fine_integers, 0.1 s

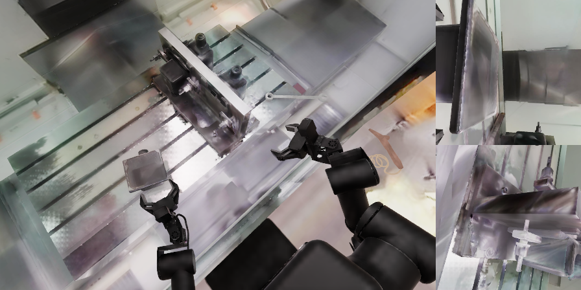R 364 -337 131, 80 21 -56, 27 -96 3, 107. L 547 112 47, 98 -19 -7, -19 -98 0, 107. Camera 254 44 915, 28 -24 -93, -65 -76 0
36396,-33690,13117,-26598,-3853,-14114,10660,54682,11212,4664,21951,-2125,20420,10660

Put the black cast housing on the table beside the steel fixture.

36396,-33690,13117,-26598,-3853,-14114,10660,54645,11183,4678,21942,-2123,20411,10660
